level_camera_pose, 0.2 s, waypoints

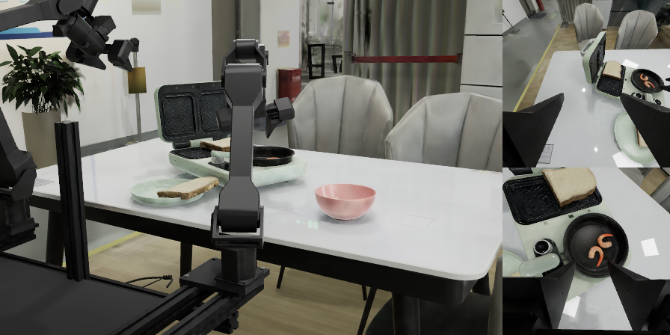R 11 294 1532, 5 85 53, 98 -16 16, 51. L -348 125 1597, 40 61 68, 85 1 -52, 86. Camera 427, 0 24 97, 100 1 0
R503573633505585553598484516051 L413531649540561568585501448086

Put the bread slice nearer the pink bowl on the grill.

R493574622509580559577457548051 L413531649541561568585502447086
